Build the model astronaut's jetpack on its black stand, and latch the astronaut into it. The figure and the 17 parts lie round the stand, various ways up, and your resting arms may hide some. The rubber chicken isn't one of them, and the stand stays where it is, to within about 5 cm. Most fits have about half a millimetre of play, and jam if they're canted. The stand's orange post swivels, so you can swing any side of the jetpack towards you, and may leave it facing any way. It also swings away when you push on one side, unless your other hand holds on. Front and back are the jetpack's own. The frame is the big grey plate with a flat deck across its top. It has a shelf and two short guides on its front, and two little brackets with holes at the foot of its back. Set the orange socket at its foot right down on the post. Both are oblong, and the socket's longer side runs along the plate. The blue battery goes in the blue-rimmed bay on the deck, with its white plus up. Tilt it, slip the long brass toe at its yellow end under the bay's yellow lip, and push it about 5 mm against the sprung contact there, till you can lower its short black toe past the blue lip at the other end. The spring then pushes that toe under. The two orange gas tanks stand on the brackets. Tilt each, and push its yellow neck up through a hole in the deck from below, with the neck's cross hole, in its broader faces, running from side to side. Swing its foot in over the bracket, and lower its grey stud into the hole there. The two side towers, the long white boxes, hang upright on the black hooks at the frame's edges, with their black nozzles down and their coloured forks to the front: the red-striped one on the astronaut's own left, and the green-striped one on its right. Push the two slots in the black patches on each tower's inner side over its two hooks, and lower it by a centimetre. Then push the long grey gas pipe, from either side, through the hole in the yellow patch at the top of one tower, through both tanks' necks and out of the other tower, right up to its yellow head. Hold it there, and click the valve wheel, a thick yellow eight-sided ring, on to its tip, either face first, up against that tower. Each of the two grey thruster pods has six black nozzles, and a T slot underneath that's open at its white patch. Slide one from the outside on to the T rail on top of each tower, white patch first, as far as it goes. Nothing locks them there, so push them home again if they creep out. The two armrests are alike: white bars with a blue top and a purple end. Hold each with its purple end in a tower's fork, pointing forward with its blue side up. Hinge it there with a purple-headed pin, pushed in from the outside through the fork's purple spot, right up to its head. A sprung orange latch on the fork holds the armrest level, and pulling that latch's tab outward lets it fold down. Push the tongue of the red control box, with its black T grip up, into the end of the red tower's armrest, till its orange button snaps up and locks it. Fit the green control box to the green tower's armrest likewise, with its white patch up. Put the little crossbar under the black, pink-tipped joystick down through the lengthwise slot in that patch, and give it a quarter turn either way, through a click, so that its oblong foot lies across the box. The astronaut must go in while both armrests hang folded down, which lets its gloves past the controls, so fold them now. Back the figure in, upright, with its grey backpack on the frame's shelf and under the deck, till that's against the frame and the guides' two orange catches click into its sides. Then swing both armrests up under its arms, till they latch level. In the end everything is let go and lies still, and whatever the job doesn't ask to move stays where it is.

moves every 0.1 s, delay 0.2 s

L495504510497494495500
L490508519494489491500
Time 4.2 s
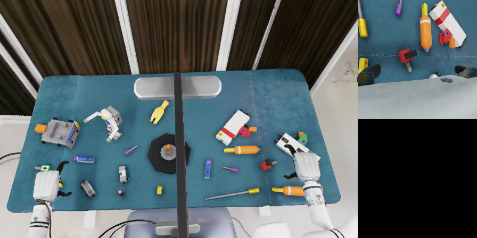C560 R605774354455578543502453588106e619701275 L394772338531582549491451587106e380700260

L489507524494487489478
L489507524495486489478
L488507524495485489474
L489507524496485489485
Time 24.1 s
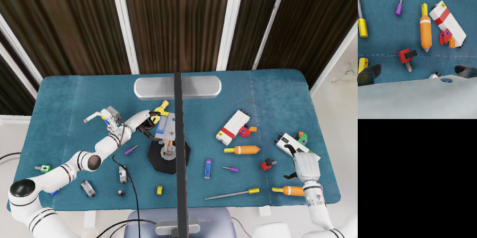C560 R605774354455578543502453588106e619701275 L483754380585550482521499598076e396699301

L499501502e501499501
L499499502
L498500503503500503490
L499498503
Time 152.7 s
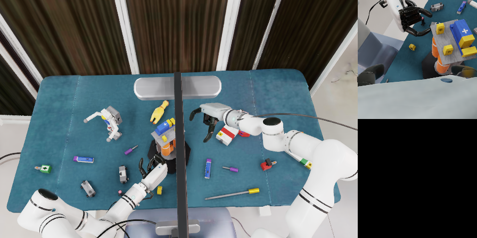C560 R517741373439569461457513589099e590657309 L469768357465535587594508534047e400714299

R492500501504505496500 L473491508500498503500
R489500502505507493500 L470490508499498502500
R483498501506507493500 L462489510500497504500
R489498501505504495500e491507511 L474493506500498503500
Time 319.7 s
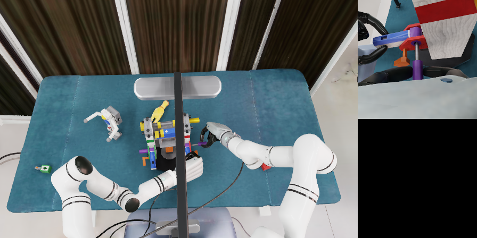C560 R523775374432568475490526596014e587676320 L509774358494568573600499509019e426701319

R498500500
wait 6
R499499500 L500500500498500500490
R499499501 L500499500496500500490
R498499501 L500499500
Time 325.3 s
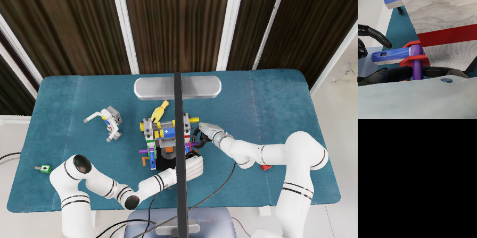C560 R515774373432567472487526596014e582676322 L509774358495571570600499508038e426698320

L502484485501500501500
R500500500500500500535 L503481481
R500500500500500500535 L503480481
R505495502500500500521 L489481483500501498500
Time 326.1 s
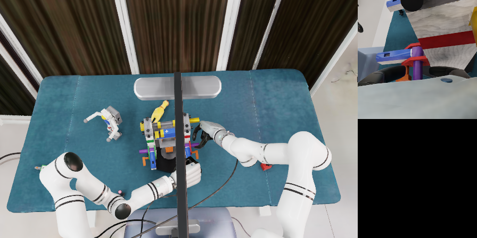C560 R517771373431567472487526596035e583673321 L505762347497570571600497506038e420691318

R515490505 L460501509499497502500
R511494503 L474500506
R513494504504501497500 L474500508500497503500
R517493503508500494500 L469500510499496504500
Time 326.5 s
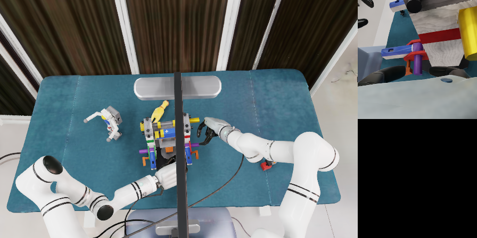C560 R521767375432567472487526596035e585669319 L492761348497571570600497508039e410686313

R520491505511500492500 L463501513499495505500
R515494504508501495500 L475500509500497504500
R516498502507501494500 L474499509501496504500
R521500500508501492500 L469499510500495504500
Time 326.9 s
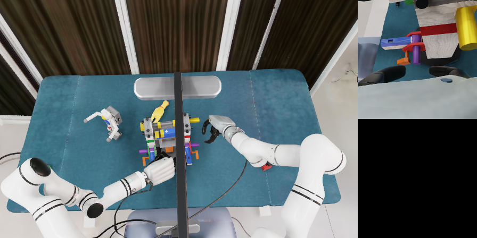C560 R526764376436574479488517598035e588668317 L481761351490572569599501514039e405680309

R524500499509501491500 L463499512500493505500
R518500500506501494500 L475499509500496504500
R518504498505500493506 L475498507500495504500
R522508495506500490506 L469496508501495505500
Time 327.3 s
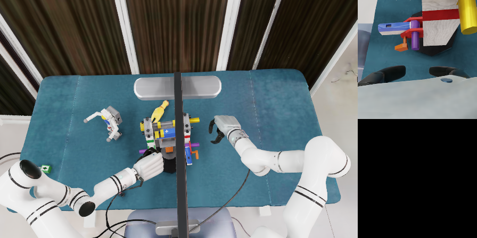C560 R532763376443582488489507599035e591670315 L470760355481571568598506520039e402675305

R525511493506501488505 L462496510500493505500
R516507495504501492500 L474497507500496503500
R515508495503500493506 L474496505501496503500
R519512493504500490506 L468495504501496504500
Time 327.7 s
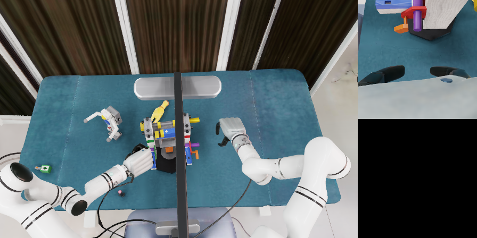C560 R540765375454589495489499599038e592672316 L458759357473570566596511527039e400669302

R522515490504500488500 L461493505500494505500
R514510493503500492500 L474495504501496504500
R514510494503500492505 L474494501501497503500
R517513492503499489505 L468493499499496503500
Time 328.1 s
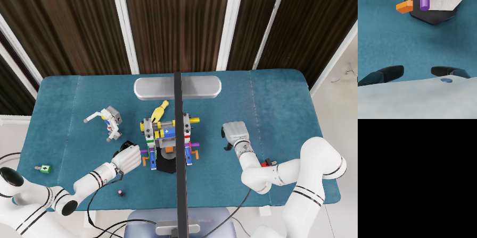C560 R546769373466594501487495599041e592677317 L447756359465568565593516533039e399664297

R519516489503499488505 L460490500500495504500
R513510492502500492500 L473493500501497503500
R513511492502500492506 L473494497501496504500
R517513492503499489505 L469492494500495505500
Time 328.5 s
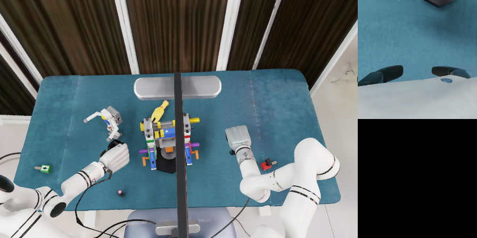C560 R551773370479598505485491598043e591683319 L436753358460567563591519537039e397659291

R519516489502499487500e490521507 L463490492500493506500
R513510493501500492500e492513506 L475493495500496504500
R515512492502499489506 L490498497
R523518489504499482506 L497500499
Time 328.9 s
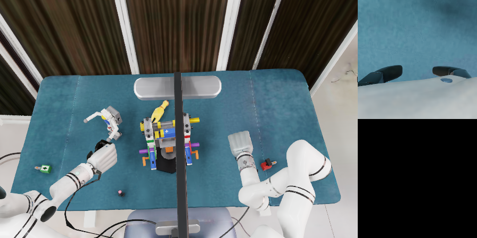C560 R557778367492599509482490598045e588690321 L424750356452564560587524544039e397655286

R526524485503498480500 L498501499
R526523486502498481500 L498501499
R527521488502498480500 L498501499
R526521488502498480500 L498501499
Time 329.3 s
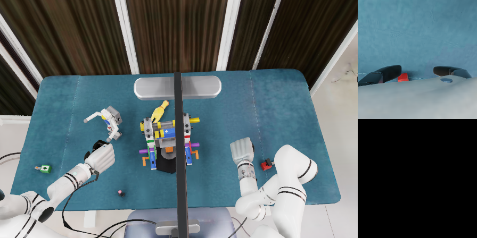C560 R566785364515598514477490597048e584701322 L423750356451563560586525544039e397654285

R526522490502499480500
R526521492501499481500
R516513494500499489500
R514511497500499490500
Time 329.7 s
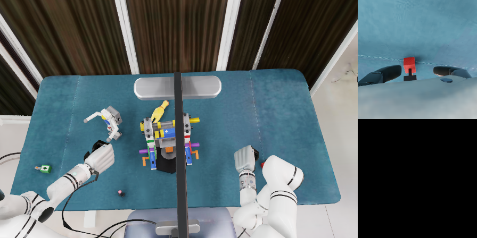C560 R576793361541589519472493596048e579714320 L423750356451563560586525544039e397654285

R516511500501499488500
R516514497501499489500
R511510497500500492500
R509508498500500493500
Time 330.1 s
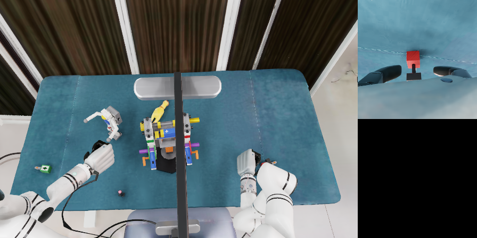C560 R582798360554581521469496595048e576721318 L423750356451563560586525544039e397654285

R508506500500500494500
R508507499500500494500
R507506500500499495500
R507506499500499495500
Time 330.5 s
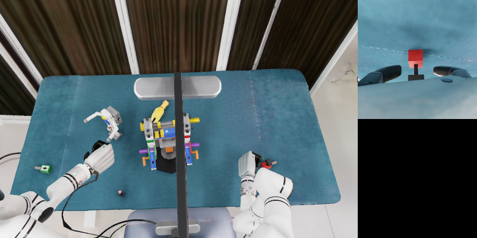C560 R585801360561576522469498595048e575725316 L423750356451563560586525544039e397654285

R507505499500500495500
R506505499500500496500
R504502499e504504495
R502500499e504502496
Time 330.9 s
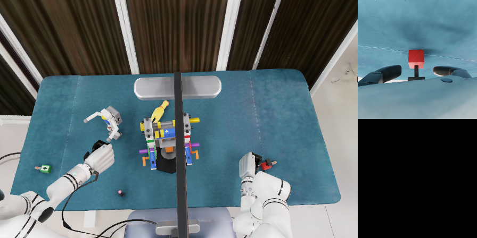C560 R587803361566572523468499595048e574728314 L423750356451563560586525544039e397654285

hold
hold
R502500500
hold
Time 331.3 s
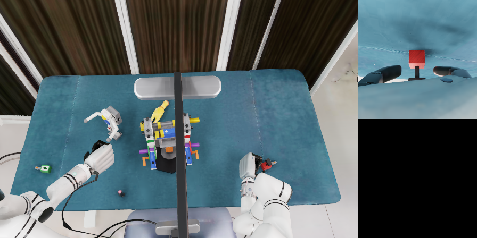C560 R588803361567571523468500595048e575729313 L423750356451563560586525544039e397654285

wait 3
R506506501
R511510502
R509510500
R507509501
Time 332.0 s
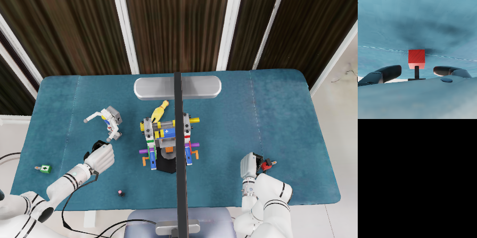C560 R590805361567571523468499595048e575729312 L423750356451563560586525544039e397654285

R505509502
R505508501
R502505500
R502504500
